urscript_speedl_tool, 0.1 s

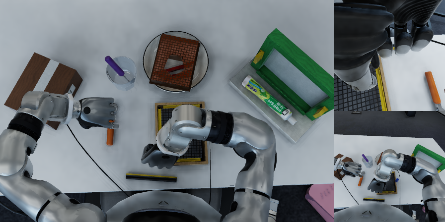R 0 860 139, 12 84 53, 37 -53 76, 20, tips 7 -76 135, 5 -109 135, 13 -74 87, 27 -78 83, 40 -81 75. L -159 888 199, -1 100 0, 100 1 -2, 30, tips -5 74 134, -6 117 133, 5 79 82, 19 82 79, 34 82 75. Camera 947, 0 97 25, 100 0 0

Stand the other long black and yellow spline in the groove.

speedl(in_tool([-0.049, -0.092, -0.003, 0.67, 0.01, -0.40]), a=5) # right
rq_move(177) # right
set_thumb([0.000, 0.000, 0.000]) # right
set_index([0.000, 0.000, 0.000]) # right
set_middle([0.000, 0.000, 0.000]) # right
set_ring([0.000, 0.000, 0.000]) # right
set_little([0.000, 0.000, 0.000]) # right
speedl(in_tool([0.000, 0.000, 0.000, 0.00, 0.00, 0.00]), a=5) # left
rq_move(153) # left
set_thumb([0.000, 0.000, 0.000]) # left
set_index([0.000, 0.000, 0.000]) # left
set_middle([0.000, 0.000, 0.000]) # left
set_ring([0.000, 0.000, 0.000]) # left
set_little([0.000, 0.000, 0.000]) # left
